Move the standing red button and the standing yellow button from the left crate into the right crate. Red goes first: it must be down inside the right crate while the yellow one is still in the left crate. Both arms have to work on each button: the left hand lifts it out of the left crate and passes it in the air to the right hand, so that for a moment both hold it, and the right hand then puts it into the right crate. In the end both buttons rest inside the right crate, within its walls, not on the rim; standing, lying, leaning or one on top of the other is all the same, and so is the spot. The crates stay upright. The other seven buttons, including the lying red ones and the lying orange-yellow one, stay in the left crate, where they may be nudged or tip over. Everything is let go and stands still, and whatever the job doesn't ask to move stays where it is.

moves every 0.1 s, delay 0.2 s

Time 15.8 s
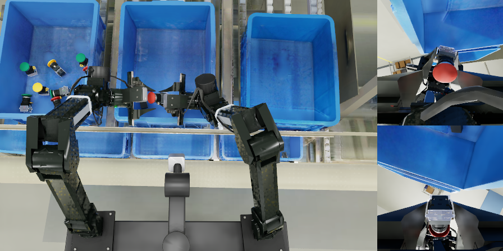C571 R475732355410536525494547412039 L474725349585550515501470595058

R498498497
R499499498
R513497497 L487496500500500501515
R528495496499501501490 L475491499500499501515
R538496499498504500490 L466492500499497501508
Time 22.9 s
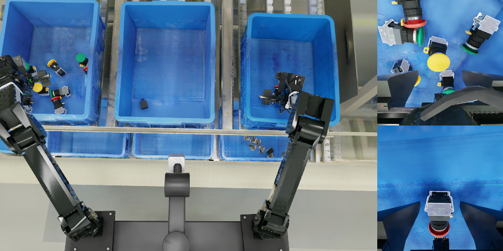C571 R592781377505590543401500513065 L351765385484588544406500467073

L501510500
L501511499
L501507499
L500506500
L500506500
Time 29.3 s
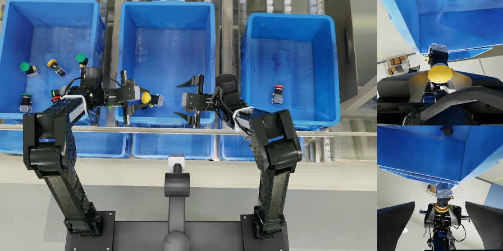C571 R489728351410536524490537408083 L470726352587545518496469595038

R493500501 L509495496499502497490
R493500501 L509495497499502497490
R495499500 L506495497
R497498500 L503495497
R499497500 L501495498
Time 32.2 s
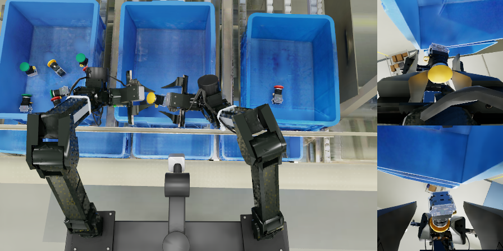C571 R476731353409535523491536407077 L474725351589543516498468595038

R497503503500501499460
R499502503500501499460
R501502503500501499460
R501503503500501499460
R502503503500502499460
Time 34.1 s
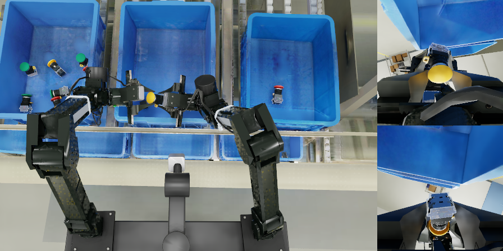C571 R474732353409534523491537407040 L474725351589543516498468595038

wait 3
L500500500500500500524
L500500500500500500524
L500500500500500500520
R495494494501495503490 L499502501
R493493493501494504490 L499502501
R494494495501496503490 L499502501
R497496498501498501490 L499503501
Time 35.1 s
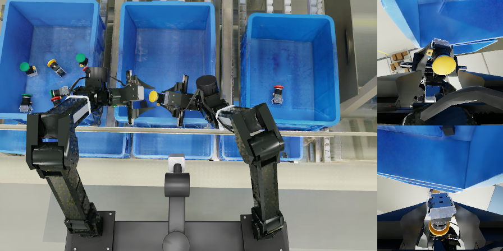C571 R476734355411537526488536407040 L474724351590541515498468595060

R512495500 L489498499500499501514
R527493500 L480492496500500501514
R537494504499503500490 L473488495501500501508
R538497507497505500490 L473485494
R536500509495508499490 L478487493
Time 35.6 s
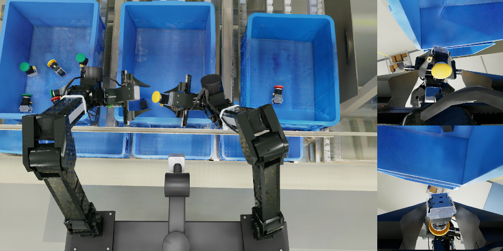C571 R481731354410535525489536407040 L469723350588544517497469595073

R535500510493511499490 L483489494
R535501512492514498490 L492493496
R536502514491517498490 L498495498
R536504515490518498490 L501497499
R536504515490518498490 L501496500
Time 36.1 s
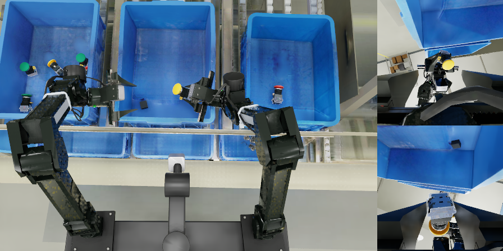C571 R498731359415539536474529408040 L460719348588544517498468595073

R536504516490519498490 L501497500
R537504516490519498490 L501497500
R537504516490519498490 L501498500
R537504516490518499490
R537502517490518499490
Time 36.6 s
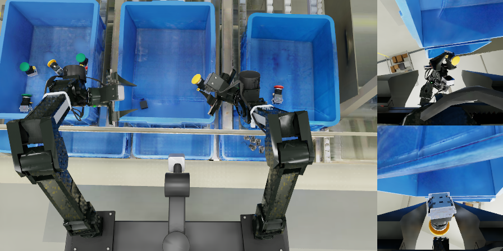C571 R514733367429547552450517415040 L460718348589543517498468595073

R537501517491518498490
R536502517491519498490
R536502517491519498490
R537502517491519498490
R538503516490518498490
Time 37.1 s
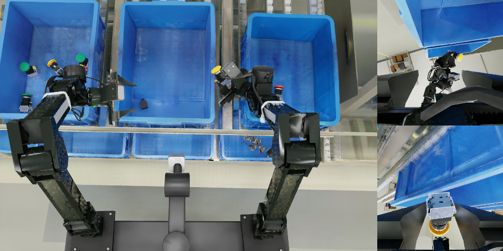C571 R530734374446557562429507430040 L461718348589543517498468595073

R538505515490518498490
R538506514490519498490
R538506514490519498490
R538505515490519498490
R537505515490519498490
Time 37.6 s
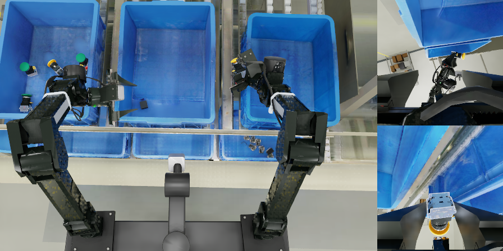C571 R547735382465567565412501452040 L461718348589543517498468595073

R538506514490519498490
R538509513490519498490
R538511512490519498490
R536514512490519498490
R535516512490518498490
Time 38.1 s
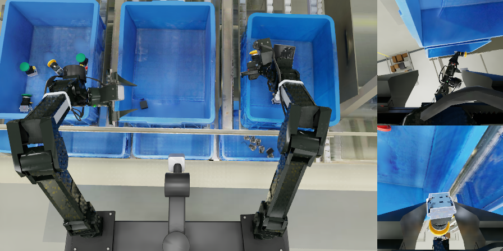C571 R563737390485577562402498478040 L461718348589543517498468595073

R534519511490517498490
R533522510491516498490
R531525509493514498490
R528527509494511498490
R525529508496507499490
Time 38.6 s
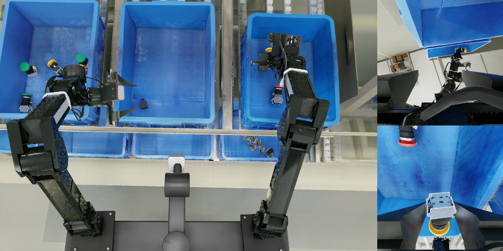C571 R578745397500585553400498503040 L461718348589543517498468595073

R523530508498504499490
R521532507499503499490
R518532509
R514530509
R511526507
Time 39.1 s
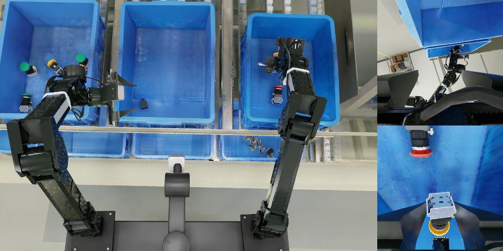C571 R588759401505587549401499513040 L461718348589543517498468595073

R508518505
R507515505
R506513505
R505513503
R505510501
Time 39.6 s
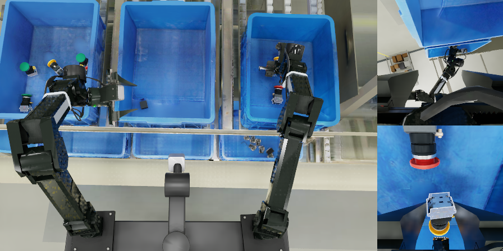C571 R591770403505587549401499513040 L461718348589543517498468595073

R505507502
R505506503
R505508503
R505508501
R504507501
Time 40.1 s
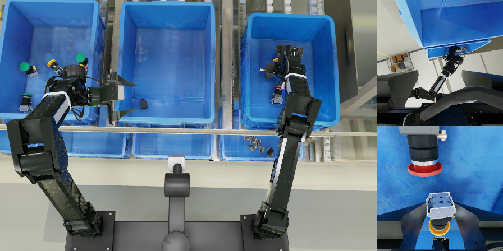C571 R591774404505587549401499513040 L461718348589543517498468595073

R504505502
R504503502500500498528
R504502500500500498528
R504502499500500499524
R503502499499500499506
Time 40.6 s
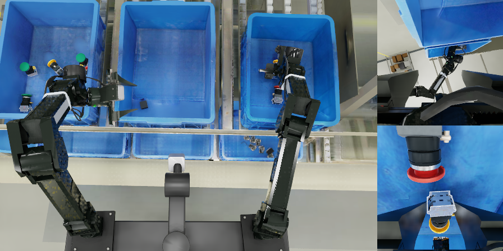C571 R592776404505587549401499513052 L461718348589543517498468595073

R502502499
R503503498
R502504497
R502503498
R501502498
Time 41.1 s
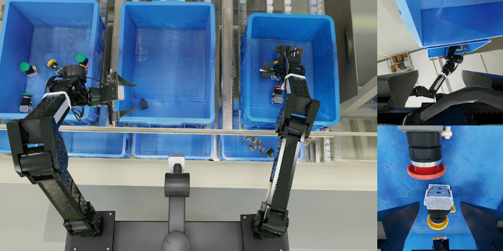C571 R592776405505587550401499512066 L461718348589543517498468595073

hold
hold
hold
hold
R500477500
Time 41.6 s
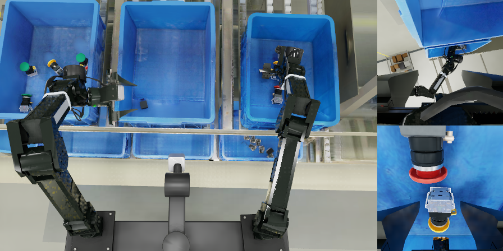C571 R593777404506587549401500512066 L461718348589543517498468595073

R500454500
R501437501
R501432503
R500439499
R499442497
R499462497
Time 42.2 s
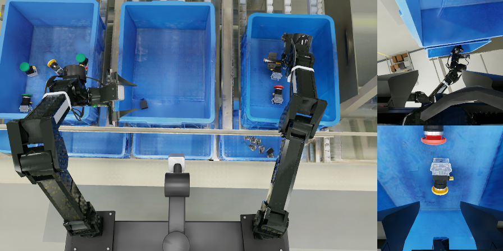C571 R593755404506587549401500512066 L461718348589543517498468595073

R499483498
R499498498
hold
hold
hold
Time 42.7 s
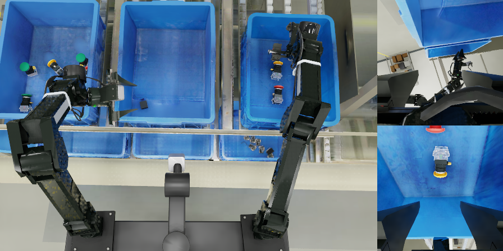C571 R593743404506587549401500512066 L461718348589543517498468595073

hold
hold
hold
hold
hold
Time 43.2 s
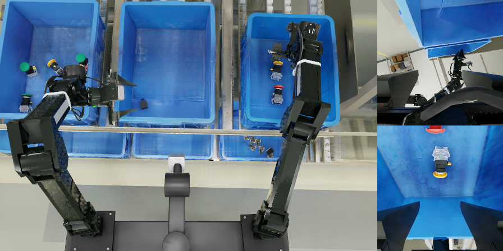C571 R593743404506587548401500512066 L461718348589543517498468595073

hold
hold
hold
hold
hold
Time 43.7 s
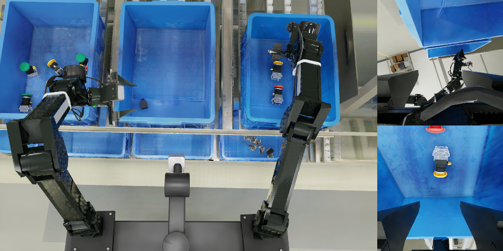C571 R593743404506587549401500512066 L461718348589543517498468595073

done
